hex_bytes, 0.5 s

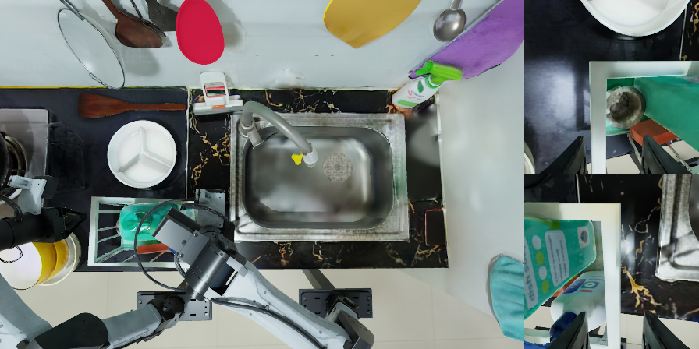R -110 677 -71, -21 97 11, 98 21 0, 34. L -412 677 -40, 30 94 16, 95 -30 1, 36. Camera 873, 2 100 8, 100 -2 0

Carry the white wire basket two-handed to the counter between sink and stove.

8017F97FF8017FE7FCA3280280280080B7F47FFA22
